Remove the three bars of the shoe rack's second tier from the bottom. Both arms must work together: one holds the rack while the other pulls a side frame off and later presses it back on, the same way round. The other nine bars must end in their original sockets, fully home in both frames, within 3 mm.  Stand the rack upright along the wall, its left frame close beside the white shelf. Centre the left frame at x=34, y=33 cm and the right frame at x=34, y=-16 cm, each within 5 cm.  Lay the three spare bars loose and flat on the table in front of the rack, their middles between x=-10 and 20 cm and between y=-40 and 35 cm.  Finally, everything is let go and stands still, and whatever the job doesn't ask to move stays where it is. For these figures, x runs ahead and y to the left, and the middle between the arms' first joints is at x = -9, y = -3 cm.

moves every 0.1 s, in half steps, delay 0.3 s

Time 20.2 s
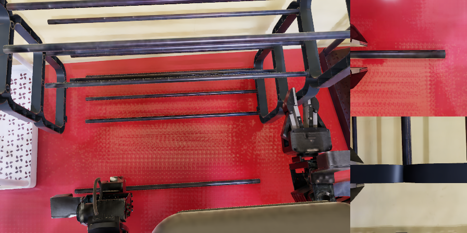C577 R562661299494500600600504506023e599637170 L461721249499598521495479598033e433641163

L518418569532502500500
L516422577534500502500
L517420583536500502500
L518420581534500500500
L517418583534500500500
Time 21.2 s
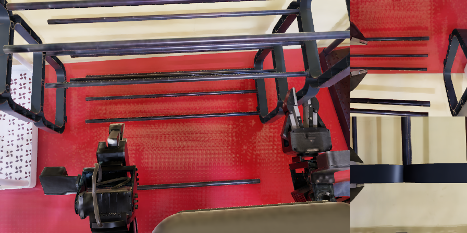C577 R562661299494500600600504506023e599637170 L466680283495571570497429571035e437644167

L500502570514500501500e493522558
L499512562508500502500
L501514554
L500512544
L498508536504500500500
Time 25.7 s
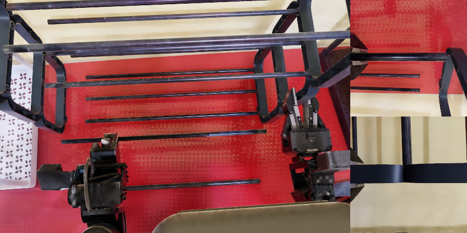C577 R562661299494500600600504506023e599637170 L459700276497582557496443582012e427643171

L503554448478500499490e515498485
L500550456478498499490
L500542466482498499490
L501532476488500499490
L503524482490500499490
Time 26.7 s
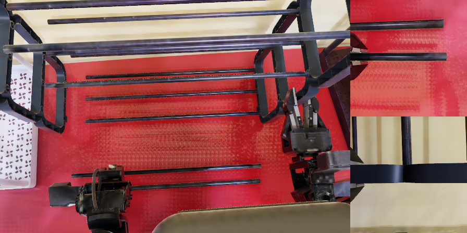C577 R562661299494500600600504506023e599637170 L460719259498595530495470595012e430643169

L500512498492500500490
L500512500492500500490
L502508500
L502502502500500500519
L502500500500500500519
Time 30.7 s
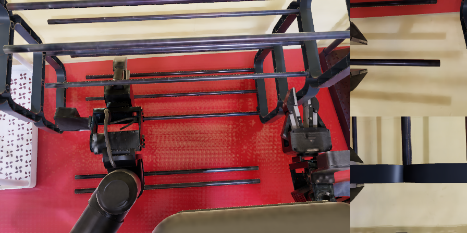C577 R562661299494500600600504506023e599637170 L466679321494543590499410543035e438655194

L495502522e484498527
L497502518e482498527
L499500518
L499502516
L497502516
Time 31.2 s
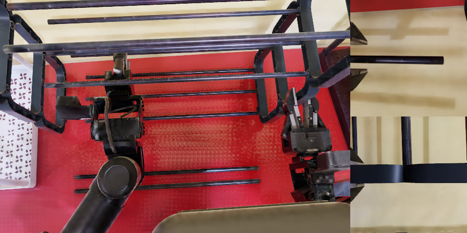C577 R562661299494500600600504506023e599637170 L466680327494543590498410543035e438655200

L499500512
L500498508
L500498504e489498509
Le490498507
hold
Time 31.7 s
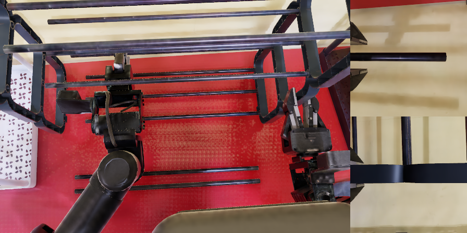C577 R562661299494500600600504506023e599637170 L466681330495543590499410543035e437655204

hold
hold
L498498502500500502464
L498500502500500500464
L498500500500500500476
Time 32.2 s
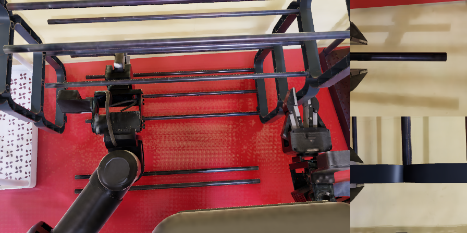C577 R562661299494500600600504506023e599637170 L466681330494543590499410543036e436655204

L498500500500500500489
L500500500500500500489
L500500500500500500489
L488500499
L478500499
L456496500
L440496499
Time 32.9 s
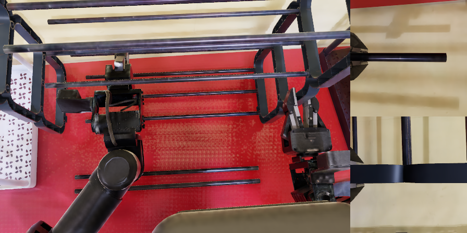C577 R562661299494500600600504506023e599637170 L466681331495543590499410543012e435654204

L458504470
L481512439
L497518438
L499518438
L500514432
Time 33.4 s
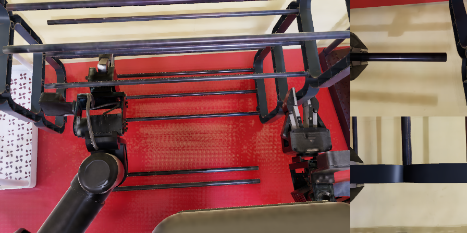C577 R562661299494500600600504506023e599637170 L457681325495542591499409542012e429652199

L502516436
L504518436492500500490e501486444
L504518430488500499490e501484444
L501516438488500499490
L501518438480500499490
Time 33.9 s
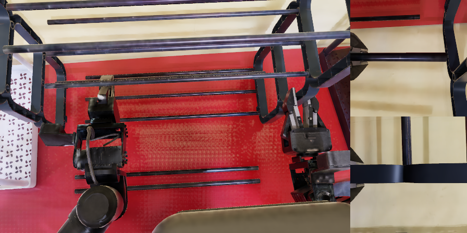C577 R562661299494500600600504506023e599637170 L457684310495544590499410544012e427649186

L502520432472500498490
L503516442476500499490
L505526446476500499490
L505538442472500496490
L505534448476500497490e505492478
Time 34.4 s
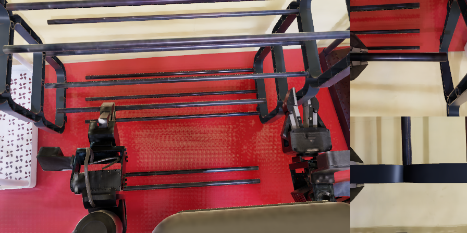C577 R562661299494500600600504506023e599637170 L458689295495560580498420560012e426646177

L503540454474500499490e511498485
L501552454470498498490
L498546464476498499490
L500546464476500499490
L500554458472500498490
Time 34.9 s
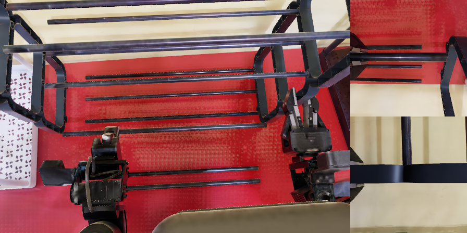C577 R562661299494500600600504506023e599637170 L459700282496577563497437577012e426644173

L500546466476500499490
L501544474478500499490
L503542478480500499490
L501538482482500499490
L501530486486500499490
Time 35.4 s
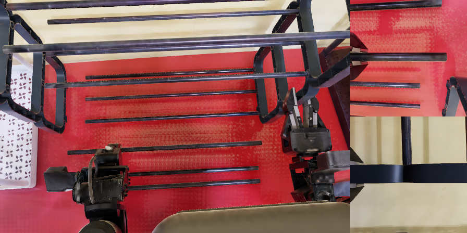C577 R562661299494500600600504506023e599637170 L459712272497589545496455589012e427645174

L501522490490500499490e512506503
L502520492488500499490e514508507
L498518496486498499490
L498514502488498499490
L498512502490498499490
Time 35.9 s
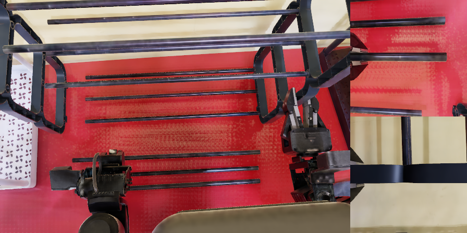C577 R562661299494500600600504506023e599637170 L460719268498594534496466594012e428646176

L498512500490500499490
L500512500488500499490
L500508502492500500490
L500504504498500498519
L500502500500500498519
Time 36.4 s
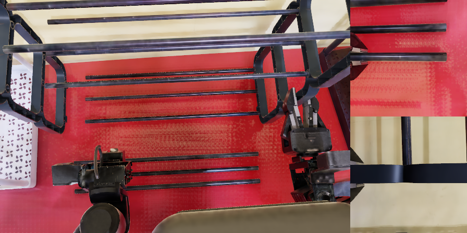C577 R562661299494500600600504506023e599637170 L459723267498598522495478597012e430648180

L498500500500500500516
hold
hold
hold
hold
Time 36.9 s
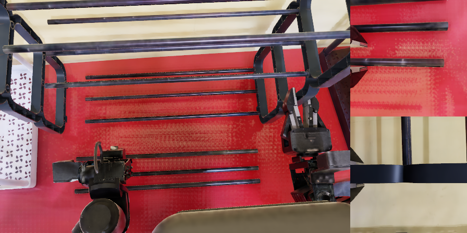C577 R562661299494500600600504506023e599637170 L460724268499598521495479598029e430649181

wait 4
L498482500504502502500
L498462500510504505500
L498452502522510509500
L496454500529514512500
L490460493529516512500
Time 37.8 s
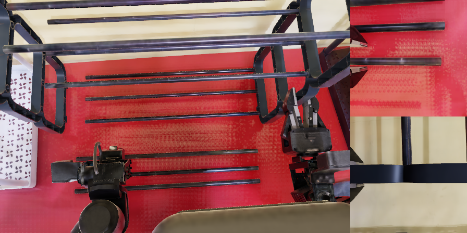C577 R562661299494500600600504506023e599637170 L459720268497597524497476597029e428647179

L486460493529516512500
L480462495529516514500
L476466495529516514500
L472468496529516514523
L470466496529516514523
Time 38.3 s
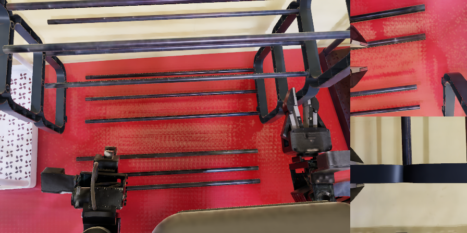C577 R562661299494500600600504506023e599637170 L455708270491585552514449585029e421640171

L470466496531516514516e472456470
L470466496531516514500e475458473
L468470496529516514500
L466470498529514514500
L466470496527514518500
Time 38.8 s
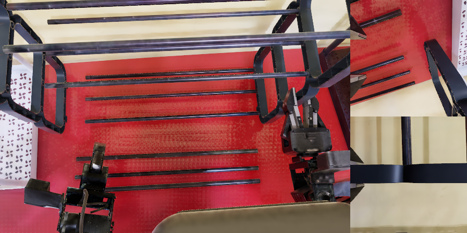C577 R562661299494500600600504506023e599637170 L448698271492565576532430563051e413630166

L466470496523514521500
L466470498516512529500
L466468500512508533500
L468468500512508535500
L468468502512508535500
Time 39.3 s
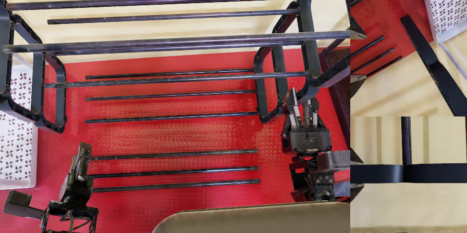C577 R562661299494500600600504506023e599637170 L441690271494545589550424542052e407622163

L466468500510508535500
L466466502512508537500e492482494
L466468502512508537500e494484492
L464470500510506535500
L466466502512508535500
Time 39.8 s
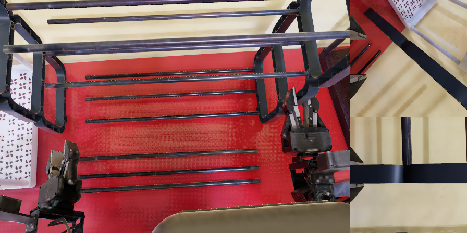C577 R562661299494500600600504506023e599637170 L433679272489530595577442527052e403618164

L468466506512508535500
L467468508512508537500
L467466512512508537500
L467466514512508535500
L471466518512508535500
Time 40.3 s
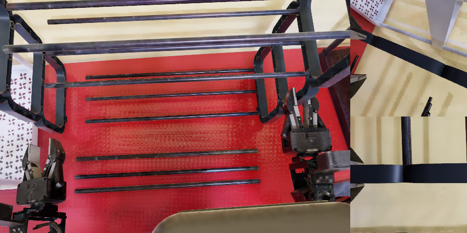C577 R562661299494500600600504506023e599637170 L426671273489517598592465517052e401614164

L471466520512508537500
L473466523512508537500
L481482515507504520500e500498498
L492496506502502506500e506502492
hold
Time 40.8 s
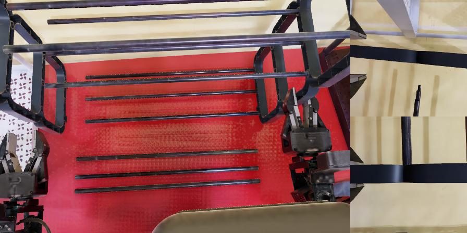C577 R562661299494500600600504506023e599637170 L419661278494501600600498506052e397611166

hold
hold
hold
L497500524
L495500550
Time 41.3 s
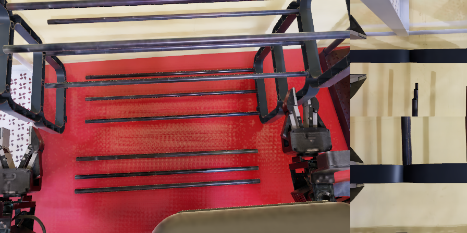C577 R562661299494500600600504506023e599637170 L418661279495500600600501505052e397611167

L498494566
L500496566
L502496540502500500460
L503494516502500500460
L502498502500500500460
L502498500500500500478
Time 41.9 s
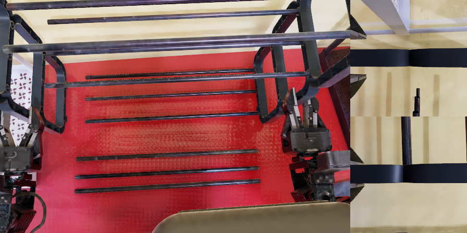C577 R562661299494500600600504506023e599637170 L417661291494500600600501506041e396615172

L502498500500500500478
L502500500500500500478
L510492501
L518486503
L534486504502506502490
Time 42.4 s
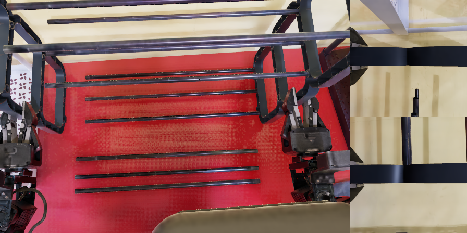C577 R562661299494500600600504506023e599637170 L417661291494501600600501506023e396616173

L540488504502508502490
L536492504
L524492503e508510494
L520494503502504502490e508510494
L518494503
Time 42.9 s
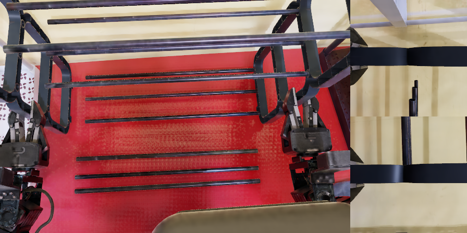C577 R562661299494500600600504506023e599637170 L422660292496501600600502503023e396616173

L518490505
L518492505502504500490
L516494503
L516494503
L518494503
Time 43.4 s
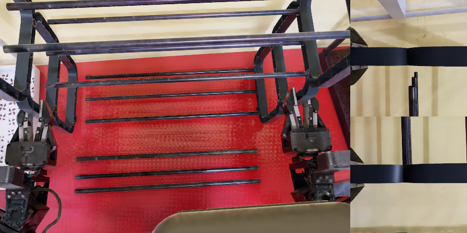C577 R562661299494500600600504506023e599637170 L427660292498501600600504501023e397617172

L516494503502502500490
L510494503
L504494502
L504494502
L504494500
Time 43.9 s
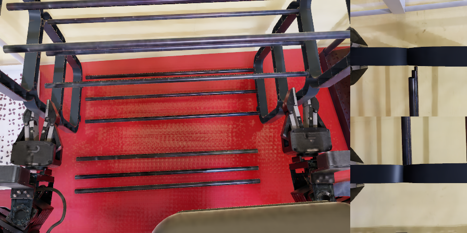C577 R562661299494500600600504506023e599637170 L429660292500502600600504500023e398618173

L504494500
L504494502
L504494502
L504494500
L504494500
L504494500
L502496502
L502496502
L502496500
L502496500
hold
L502496500
L502496500
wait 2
L504498502
L508500502
L510500503
L510500503
L510500503
L508500500
L508500500
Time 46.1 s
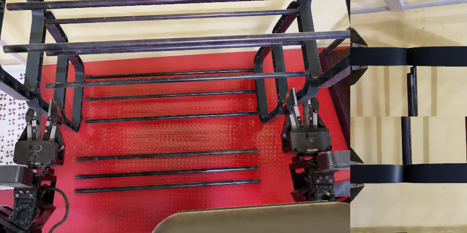C577 R562661299494500600600504506023e599637170 L431659292501501600600505499023e398618173

L508500500
L504500502
hold
hold
hold
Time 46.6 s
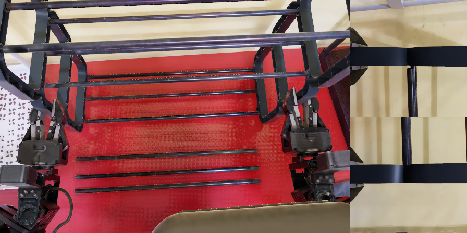C577 R562661299494500600600504506023e599637170 L433659292501501600600504499023e398619173

hold
L502502498
L504502496
L506502496
L508500498
L510500499
L512498501
L508498500
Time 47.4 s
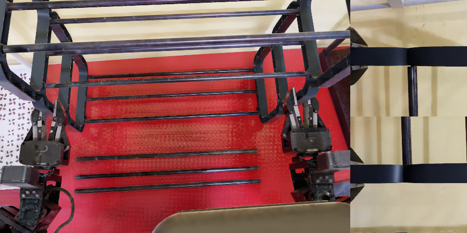C577 R562661299494500600600504506023e599637170 L434660292500501600600504499023e399620173

L504496500
hold
hold
hold
L510500501500498502490
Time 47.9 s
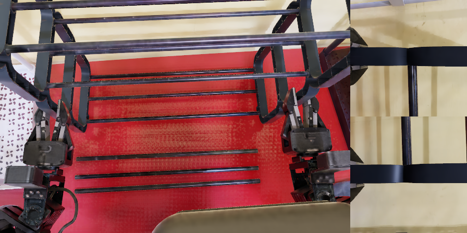C577 R562661299494500600600504506023e599637170 L435660292500501600600504500023e400621172

L520500501500496502490
L526498501502496500490
L528498502
L520500501
L514498501
R486490499 L498490500500502498490
R474480499 L484484499
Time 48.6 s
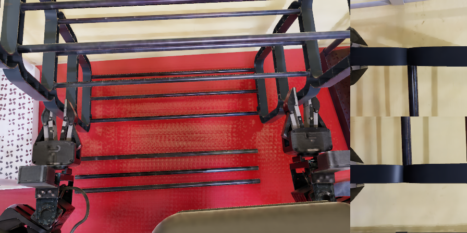C577 R563661299495500600600504505023e599637170 L438660292496501600600505504023e402623172

R450480497 L458488498500502498490
R438484499502500498490 L446496497
R450488501 L460502496
R460490502 L468502496502502500490e498492492
R462492502e497512516 L468504498e500494492
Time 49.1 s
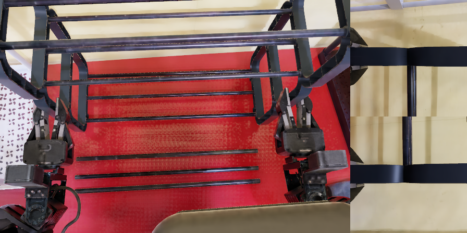C577 R555660298495501600600502505023e597638170 L431658292496501600600503504023e400620172

R460494500502498498490e501512518 L468504498500500498490
R466490500 L474502499
R476490501 L484498497
R482496501 L490502499
R486500501 L494504500
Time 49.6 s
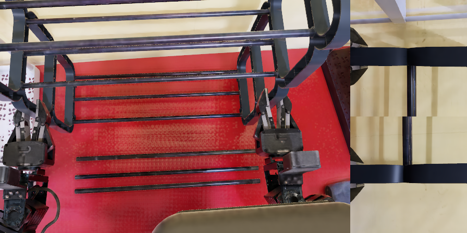C577 R547660298494501600600501506023e594641172 L423659292496501600600501504023e398618171

R488502501e509506517 L494504500
R488500501e511506519 L494504500
R486502501 L492504502
R486506501 L494504502
R490504501 L498504500
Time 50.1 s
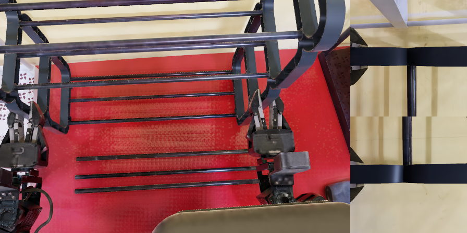C577 R544661298495501600600501505023e593642173 L421661291496501600600501504023e398617171

R494502500
R496502500
R496502500
R496502498
R496502498
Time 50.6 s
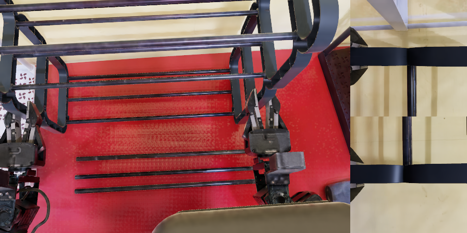C577 R542661298495500600600501505023e593643175 L419661292496500600600501504023e398618171

R496502500
hold
R496502498
R496502498
R496502498
R496502500
R496502500
R496502498500500500530 L502500500500500498530
R496502498500500500530 L502500500500500498530
R498502500500500500526 L498500500500500498525
R502498502500500498508 L490498501500498500508
R502498502 L488498501
R504496502 L488498501
R504498502 L488498503
R504498502 L488498503
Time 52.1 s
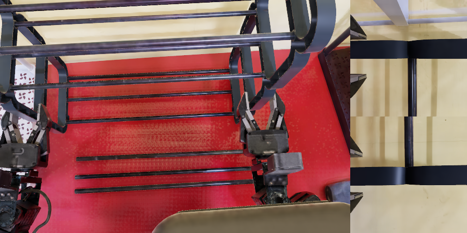C577 R541662298494500600600501506051e593643174 L421661291499500600600501501051e398617171

R505498478 L489496479
R506496458 L488494459
R507500452 L489498453
R504500472 L487498473
R503500478 L489496479
R505496476 L489494479
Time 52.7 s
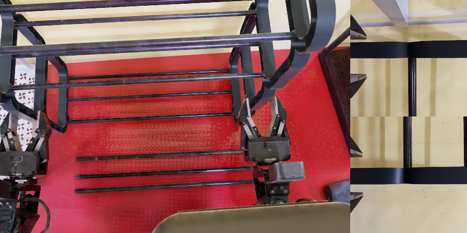C577 R542661292494500600600500506051e595640172 L421661285499500600600501501051e398615168

R505500476 L487498477
R505500480 L487498481
R505498484 L489496485
R505498486 L489496487
R503498486 L489496489
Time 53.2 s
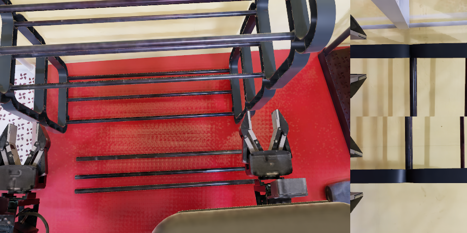C577 R542661287494500600600500506051e596637168 L421661280499501600600501501051e399612165

R503498486 L489496489
R505498488 L489496489
R504498494 L486496495
R504498498 L486496499
R504498500 L488496501e506504494
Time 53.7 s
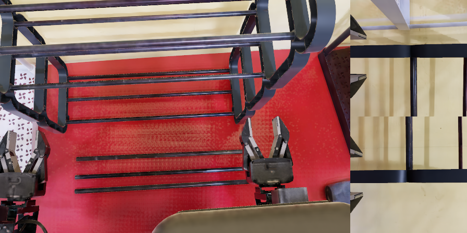C577 R542661283494500600600500506051e597635166 L422661277499501600600501501051e399611163

R504498500 L488496501e506504494
R504498502 L488496503
R504498502 L488496503
R504498500 L488498503
R504498500 L488496503
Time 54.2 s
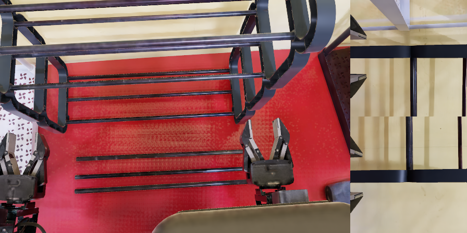C577 R542661283494500600600500506051e597635166 L422661276499501600600501501051e400611162

R504498502 L488496501
R504498502 L488498501
R504498502 L488498501
R504498500 L488498503
R504498500 L488498501
